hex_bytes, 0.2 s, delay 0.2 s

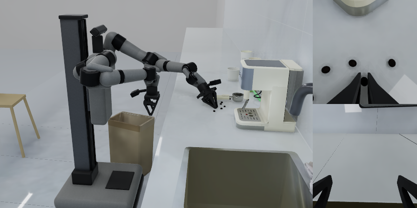R -23 588 1511, 0 100 -1, 13 1 99, 89. L 303 560 1502, 48 67 -57, -77 1 -63, 9. Camera 573, 0 34 94, 100 0 0

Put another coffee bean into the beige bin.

8008008008008008000368997FD6C87F37EC7FAF91
